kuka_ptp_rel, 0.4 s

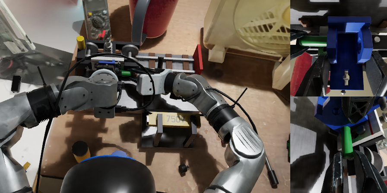R joints -71 -55 71 26 33 -25 29, 396 -43 79, 45 81 -38, 72 -8 69, 14. L joints -107 42 -83 2 36 -18 -70, 386 20 104, 71 -2 -71, 3 100 0, 39. Camera -3 -2 716, 46 -10 -88, -5 -99 9

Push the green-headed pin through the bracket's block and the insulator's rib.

R: PTP_REL {A1 0.01, A2 -0.20, A3 0.20, A4 -0.60, A5 0.04, A6 0.40, A7 -0.43}
R: GRIP(23.9)
L: PTP_REL {A1 -0.16, A2 -0.34, A3 -0.08, A4 0.08, A5 -0.19, A6 0.29, A7 -0.25}
L: GRIP(49.1)
